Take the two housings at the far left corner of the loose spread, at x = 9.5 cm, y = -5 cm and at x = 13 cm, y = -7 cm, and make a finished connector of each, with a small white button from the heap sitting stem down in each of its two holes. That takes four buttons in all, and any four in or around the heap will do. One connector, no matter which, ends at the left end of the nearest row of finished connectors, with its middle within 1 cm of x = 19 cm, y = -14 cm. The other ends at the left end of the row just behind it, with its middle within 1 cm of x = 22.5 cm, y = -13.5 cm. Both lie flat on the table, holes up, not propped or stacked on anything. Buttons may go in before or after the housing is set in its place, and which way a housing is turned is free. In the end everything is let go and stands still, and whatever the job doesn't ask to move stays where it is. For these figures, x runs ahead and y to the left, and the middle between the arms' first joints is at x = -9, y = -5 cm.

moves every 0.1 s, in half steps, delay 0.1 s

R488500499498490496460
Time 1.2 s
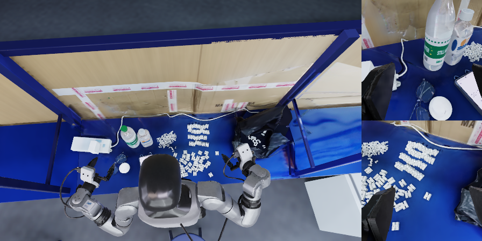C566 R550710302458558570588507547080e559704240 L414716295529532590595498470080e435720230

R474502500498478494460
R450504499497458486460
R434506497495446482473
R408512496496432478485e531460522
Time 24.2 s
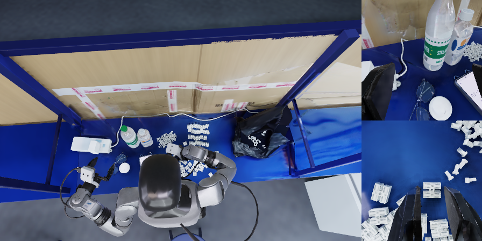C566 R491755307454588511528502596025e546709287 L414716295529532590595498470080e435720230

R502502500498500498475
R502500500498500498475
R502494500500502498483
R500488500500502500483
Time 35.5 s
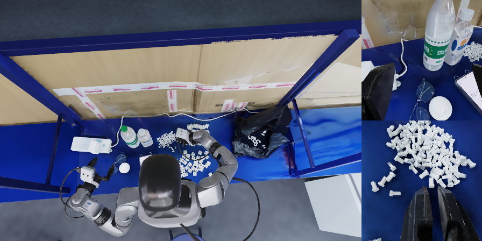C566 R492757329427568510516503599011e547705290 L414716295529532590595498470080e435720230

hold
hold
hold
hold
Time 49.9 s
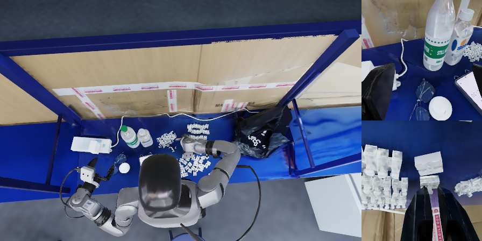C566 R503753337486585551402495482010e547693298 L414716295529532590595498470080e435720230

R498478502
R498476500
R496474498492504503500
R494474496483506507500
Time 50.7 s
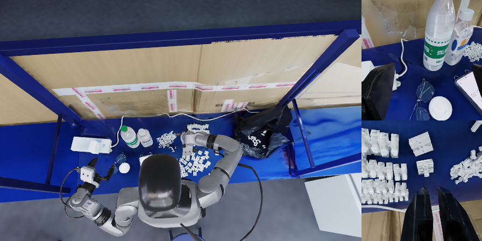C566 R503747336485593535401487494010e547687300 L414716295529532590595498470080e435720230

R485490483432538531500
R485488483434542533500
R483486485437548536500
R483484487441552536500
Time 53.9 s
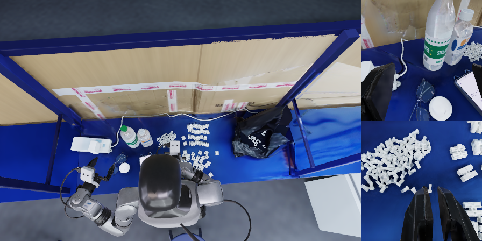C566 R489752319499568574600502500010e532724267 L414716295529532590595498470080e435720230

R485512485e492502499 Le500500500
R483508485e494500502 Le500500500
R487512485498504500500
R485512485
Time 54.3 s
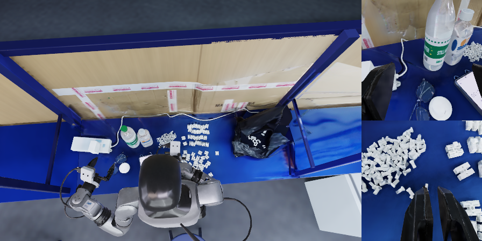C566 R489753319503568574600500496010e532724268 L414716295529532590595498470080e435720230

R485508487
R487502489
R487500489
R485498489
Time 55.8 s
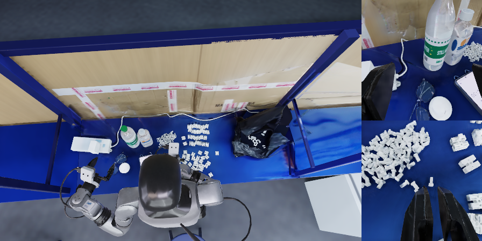C566 R487754317503568573600500495010e530724268 L414716295529532590595498470080e435720230

R504506506
R505506508
R507506511
R507506513
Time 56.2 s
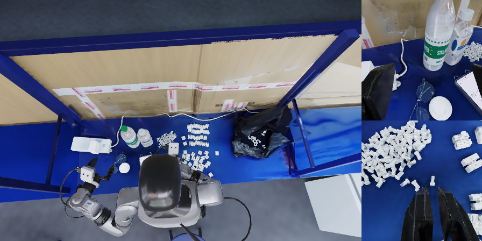C566 R487755317502569573600500496010e530724268 L414716295529532590595498470080e435720230

R507506513
R507504511
R507502509
R508502507
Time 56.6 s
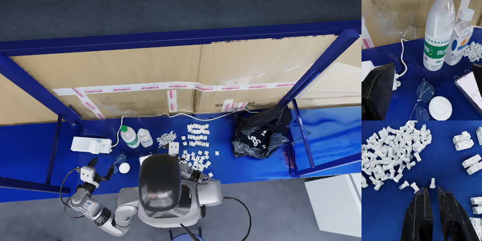C566 R487756318502569573600501496010e531724268 L414716295529532590595498470080e435720230

R508502505
R508502505
R506504504
R504504504
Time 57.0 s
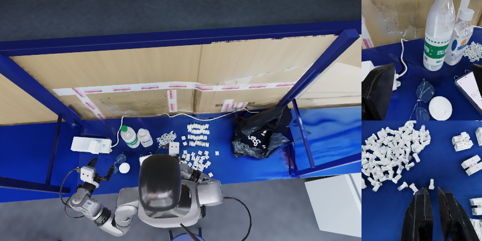C566 R488757318503568573600501496010e531724268 L414716295529532590595498470080e435720230

R504504502
R500500500
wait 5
R498498502
R496498502
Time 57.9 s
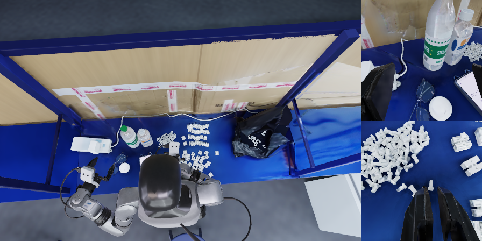C566 R488757319503568573600500495010e531724268 L414716295529532590595498470080e435720230

R496500502
hold
hold
hold
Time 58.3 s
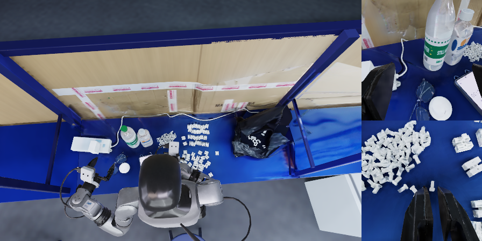C566 R487757319503568573600500496010e530724268 L414716295529532590595498470080e435720230

hold
R500500502500500502490
R500500502500500500490
R500500500
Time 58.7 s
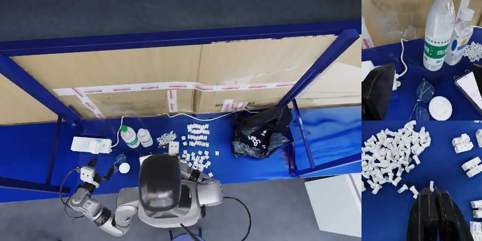C566 R487757319503568573600500495004e530724269 L414716295529532590595498470080e435720230

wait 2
R498494498
R498488496
R499480490
R499484492e502500496 Le500500500
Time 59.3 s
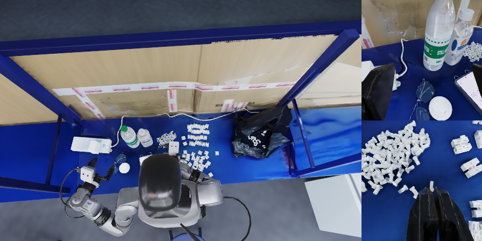C566 R487755319504568573600500495004e530724269 L414716295529532590595498470080e435720230

R499482488
R501490490
R498492494
hold
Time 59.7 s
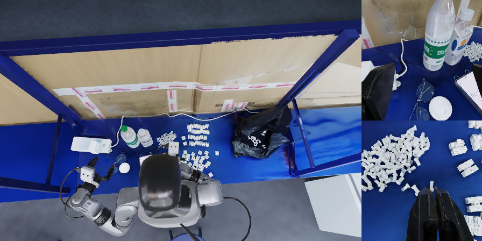C566 R487753318503568573600500495004e530724268 L414716295529532590595498470080e435720230

hold
hold
R498494498502486502497
R498488500502474504497
R496486500503456508497
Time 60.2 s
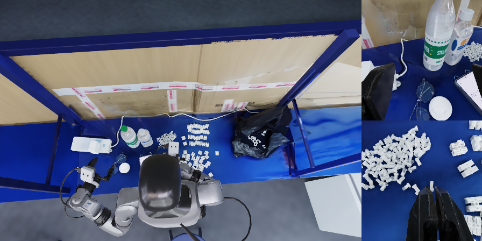C566 R488752317500568574600500499004e532723269 L414716295529532590595498470080e435720230

R492486499503444510497e568476507
R494484502505432510497e579464512
R492482501505426510497
R496482504505422508497
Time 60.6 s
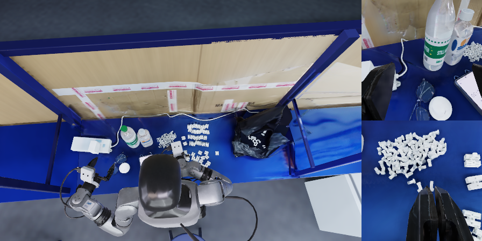C566 R488750316471566570594505534004e544718271 L414716295529532590595498470080e435720230

R496480504505422508497
R496482504506422504497
R501484510508424503497
R505488512510424499497
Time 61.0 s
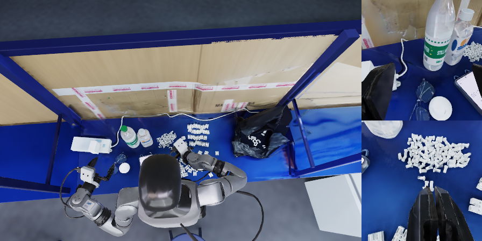C566 R489748316439563548566507575004e556707277 L414716295529532590595498470080e435720230

R511490513510424495497
R513492515513426493497
R519494515513426489497e490482533
R523496518515426485497e482490535
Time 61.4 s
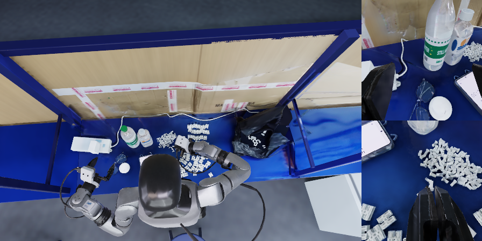C566 R490746316423562517524503597004e557700284 L414716295529532590595498470080e435720230

R525494522517428483497
R526490530521428481497
R528498524521430479497
R530500526524432478497
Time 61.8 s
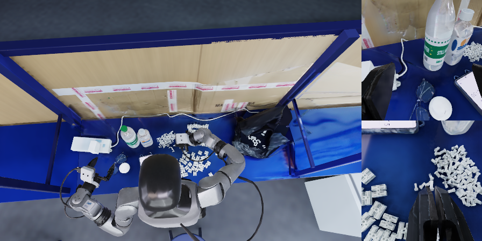C566 R493746319428568487476494597004e552698291 L414716295529532590595498470080e435720230

R530500526526432476497
R530498528528434472497
R532500526530436470497
R532500528534438470497
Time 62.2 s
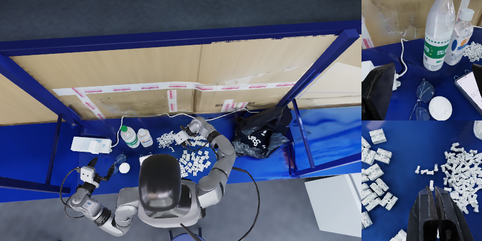C566 R496746322449580469435488575004e542696299 L414716295529532590595498470080e435720230

R530500528536440470497
R528500528538442469497
R526500528540442467497
R524502528545444465497
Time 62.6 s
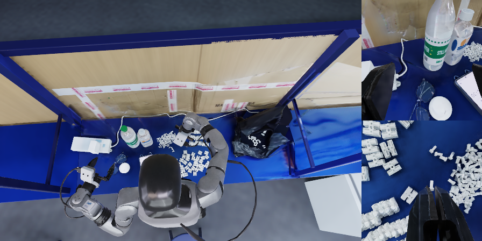C566 R499746326477593472410490541004e535692304 L414716295529532590595498470080e435720230

R520500527548446467497
R516500527550448467497
R518498531554452468497
R514498531558454470497
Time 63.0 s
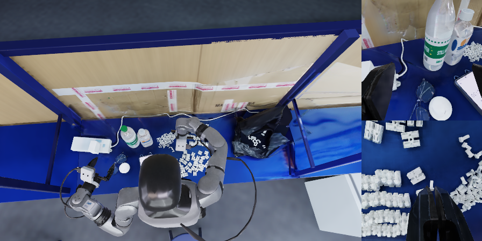C566 R501747329503600494400503505004e534689305 L414716295529532590595498470080e435720230

R512496531560456472497
R506494530556462476497
R506494528552470478497
R508498527543480485497
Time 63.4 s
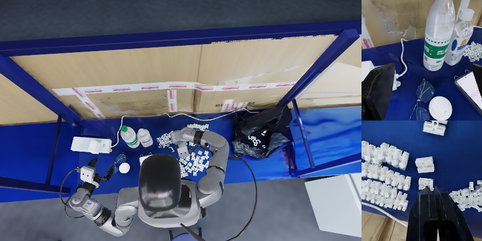C566 R502748331516595527404522480004e535690304 L414716295529532590595498470080e435720230

R504504524533486490497
R504500522520494495497e498496502
R505494520512500497497e498490504
R503490518508504501497
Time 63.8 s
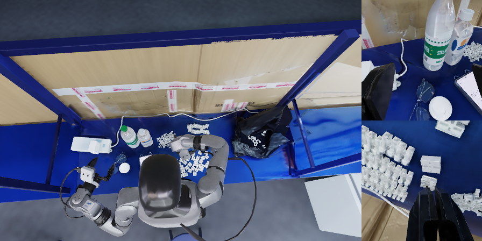C566 R502749332518589543409531474004e535692304 L414716295529532590595498470080e435720230

R505490516506506500497
R503488516506504502497
R503488516506504500497
R501490514504504502497
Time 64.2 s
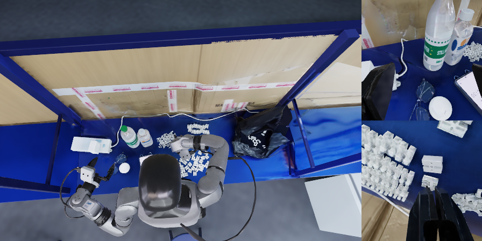C566 R502749332518588544409532475004e535691304 L414716295529532590595498470080e435720230

R501492512
R499494508
R500498504
hold
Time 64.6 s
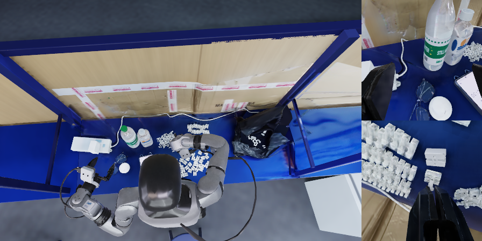C566 R502748334518588545408531476004e535691304 L414716295529532590595498470080e435720230

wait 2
R502504500500498498497
R504506500
R504508500
R504510500
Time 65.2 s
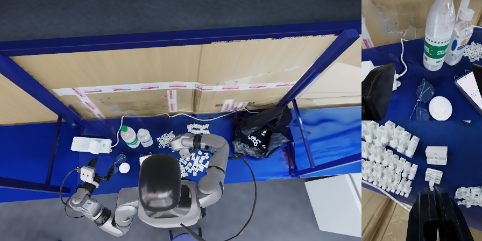C566 R502748334518587545408531477004e535691304 L414716295529532590595498470080e435720230

R504512498
R502512498
R502512496
R502510496
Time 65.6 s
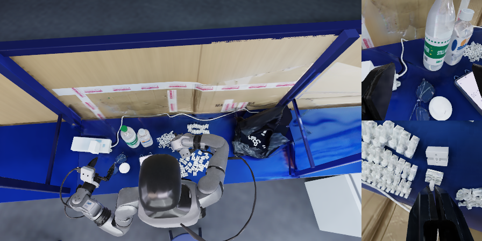C566 R503749335518587545408531477004e535691304 L414716295529532590595498470080e435720230

R502508494
R502508496
R502508496
R502508496
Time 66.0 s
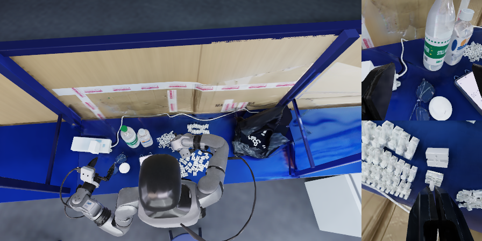C566 R503750335518587545408531477004e535691304 L414716295529532590595498470080e435720230

R502506496
R500506496e496492504
R500504498e496492504
R500500500
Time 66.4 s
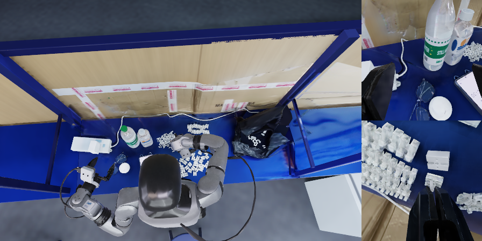C566 R503750335519587546409532476004e535691304 L414716295529532590595498470080e435720230

R500500500500500500497
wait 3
R500502500
R498502500
R496502502
R496502502
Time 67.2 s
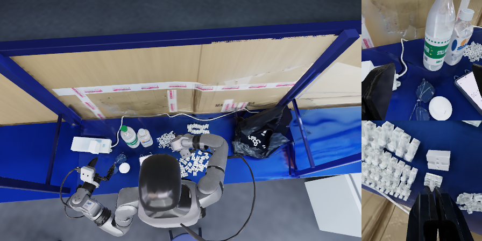C566 R503751335519587546409533476004e534690305 L414716295529532590595498470080e435720230

R498502502
R498500502
R496500504
R496500504
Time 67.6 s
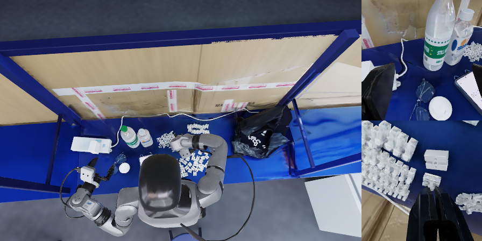C566 R502751335519587546409533476004e534691305 L414716295529532590595498470080e435720230

R496500504
R498498502507500511497
R498498502513500519497
R496498500518498527497
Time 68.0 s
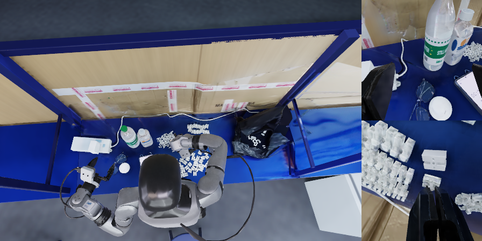C566 R502751335517586547408531477004e534691304 L414716295529532590595498470080e435720230

R494498500518498527497
R494500500518498529497
R496500500518498529497
R494500498513498519497
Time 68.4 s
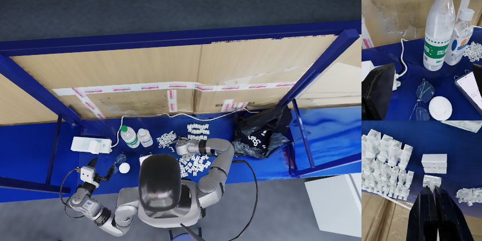C566 R503752335504582556404518480004e541693301 L414716295529532590595498470080e435720230

R494500498505498510497
R496500498
R496500498
hold
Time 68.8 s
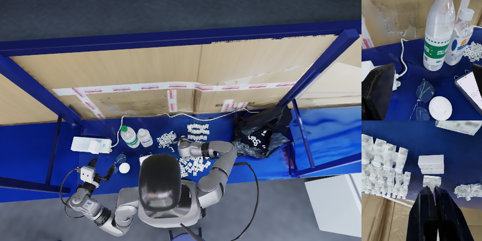C566 R503752335498580559403513480004e544694299 L414716295529532590595498470080e435720230

hold
hold
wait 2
R506498500
R510498501
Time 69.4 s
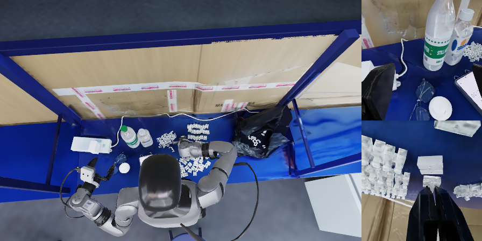C566 R503752335498580559403512480004e544694299 L414716295529532590595498470080e435720230

R512498501
R512498503
R512498505
R512498505
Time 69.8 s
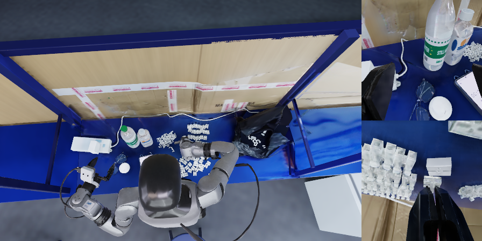C566 R505752335498581559403512480004e545694298 L414716295529532590595498470080e435720230

R508498503502500498514
R504498502502500498507
hold
hold
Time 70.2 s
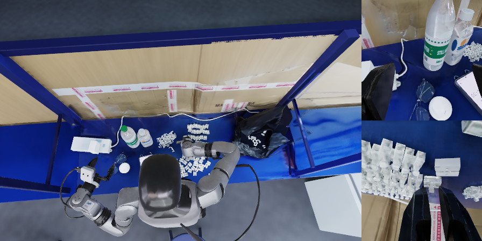C566 R506752335498580559403512480012e546693298 L414716295529532590595498470080e435720230

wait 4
R498498502
R498490502
R500486502
R500480498
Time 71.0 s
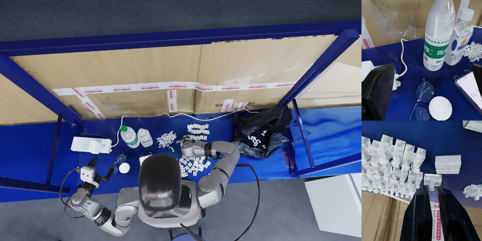C566 R506751336498580560403513480011e546693298 L414716295529532590595498470080e435720230

R502476498
R498472498494506506500
R496472496487510509500
R495478492477520514500
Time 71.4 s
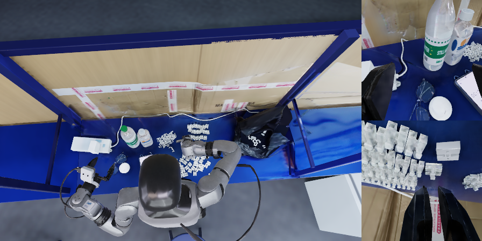C566 R506747335498581559403512481011e547690299 L414716295529532590595498470080e435720230

R493482487469528520500
R489486483460536527500
R489486483454544531500
R485488481450546533500
